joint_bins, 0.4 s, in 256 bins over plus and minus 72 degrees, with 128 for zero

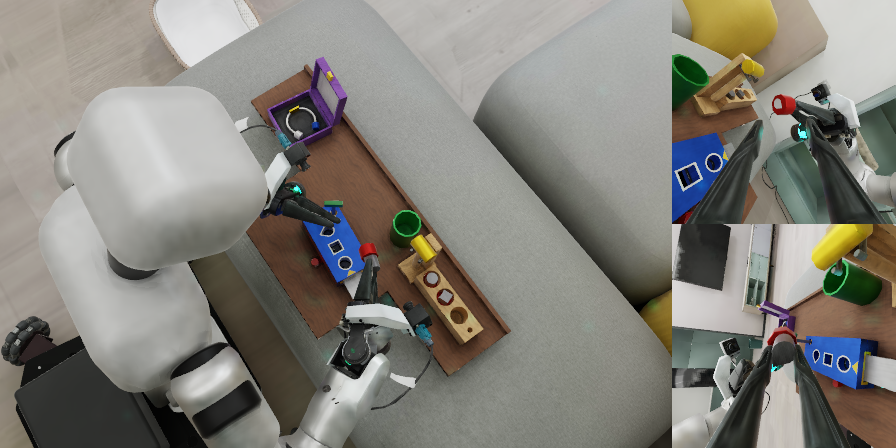R joints -6 -45 10 -31 107 -17 31, 267 -121 209, 61 74 -28, 10 -42 -90, 17. L joints -23 29 -46 -19 -88 -1 6, 254 -13 211, 53 -85 6, -47 -23 85, 37. Camera 101 -280 1145, 16 26 -95, 85 -53 0

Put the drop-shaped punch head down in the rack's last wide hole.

111 106 137 135 111 110 140 0 103 142 122 123 134 138 160 232
